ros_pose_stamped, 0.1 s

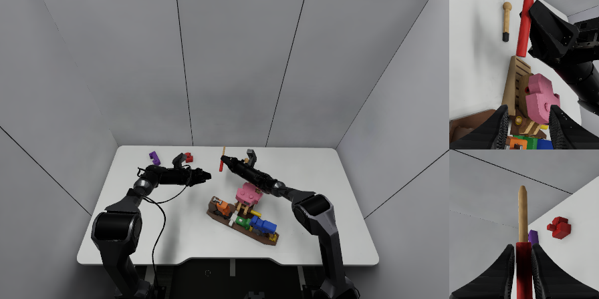R 514 39 155, 65 74 -14, 18 -33 -92, 12. L 399 117 184, 32 -79 -53, -13 -59 80, 32. Camera -101 59 970, 63 -2 -77, 0 -100 2
right_pose: {position: {x: 0.5143, y: 0.0393, z: 0.1554}, orientation: {x: -0.743, y: 0.133, z: -0.340, w: 0.561}}
right_gripper: {position: 0.0117}
left_pose: {position: {x: 0.3987, y: 0.1169, z: 0.1838}, orientation: {x: 0.874, y: 0.017, z: 0.173, w: 0.454}}
left_gripper: {position: 0.0318}

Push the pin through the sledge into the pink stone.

right_pose: {position: {x: 0.4933, y: 0.0533, z: 0.1616}, orientation: {x: -0.732, y: 0.127, z: -0.306, w: 0.596}}
right_gripper: {position: 0.0000}
left_pose: {position: {x: 0.3980, y: 0.1170, z: 0.1845}, orientation: {x: 0.873, y: 0.016, z: 0.175, w: 0.454}}
left_gripper: {position: 0.0313}
